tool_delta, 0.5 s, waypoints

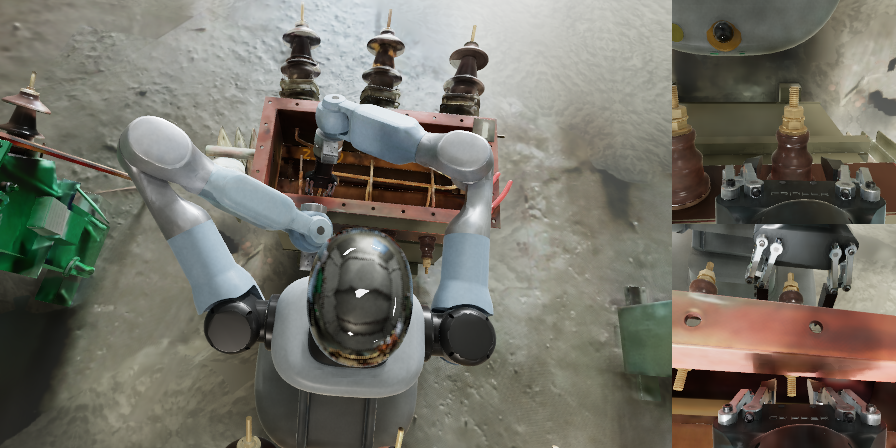R -44 1120 402, -19 83 -53, -98 -17 9, 33. L -55 1133 314, -4 97 23, -99 -7 10, 63. Camera 1701, 1 95 30, 100 -2 0

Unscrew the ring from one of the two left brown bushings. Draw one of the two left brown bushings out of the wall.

R505499511500500500499 L499500509500500500499
